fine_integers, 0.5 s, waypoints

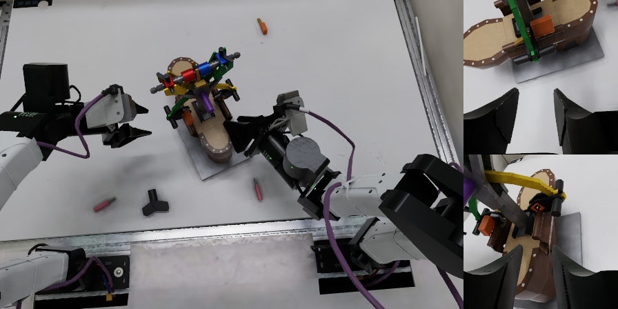R 286 -52 124, 85 53 -5, 44 -75 -50, 36. L 290 139 147, 21 -87 -45, -97 -13 -21, 44. Camera -30 -28 804, 33 -1 -94, -7 -100 -1
28594,-5178,12417,-18738,-377,-15239,3567,29047,13873,14688,16187,-16234,12074,4394

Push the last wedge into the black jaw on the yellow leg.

29745,-6756,13349,-18654,458,-16301,3636,29081,13827,14751,16118,-16186,12045,4358
